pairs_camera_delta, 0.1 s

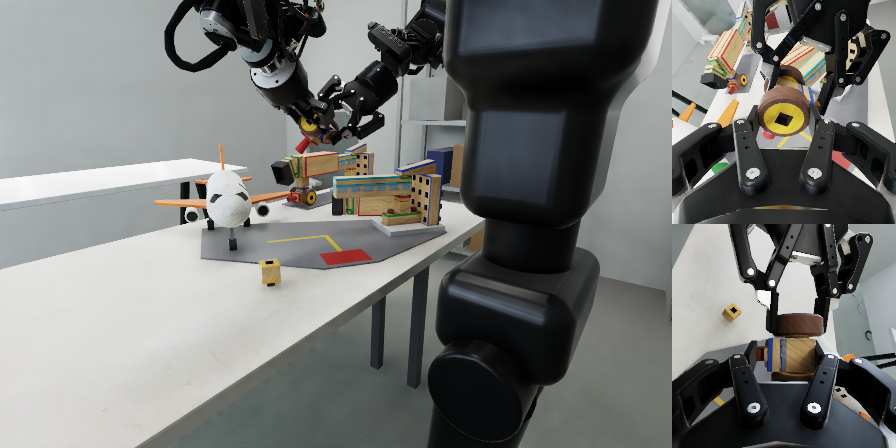R -23 -179 709, -74 66 -13, -67 -68 30, 59. L -46 -186 686, 28 25 93, 84 42 -36, 52. Camera 296, 0 -96 -29

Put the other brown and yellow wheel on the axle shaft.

R: position x=+0 y=-2 z=-9 rotation rx=+0.4 ry=+0.4 rz=+0.6 grip=-40 | L: position x=+4 y=-2 z=+1 rotation rx=-0.4 ry=-0.8 rz=-0.6 grip=-40
